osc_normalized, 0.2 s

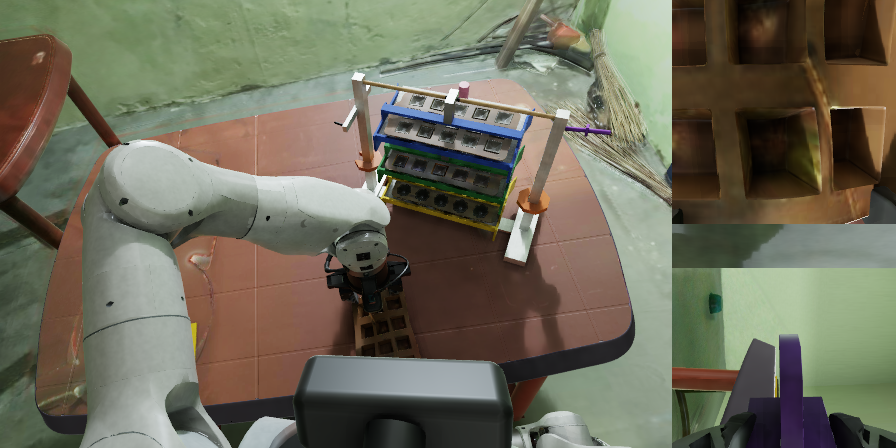R 104 3 8, -14 99 1, -1 -1 100, 32. L 381 71 18, 0 1 -100, -20 98 1, 57. Camera -4 -11 851, 54 17 -82, 9 -99 -14

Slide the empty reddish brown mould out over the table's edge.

[0.000, 0.000, 0.000, 0.000, 0.000, 0.000, 1.00, -0.017, -0.006, -0.001, 0.000, 0.000, 0.000, -0.36]
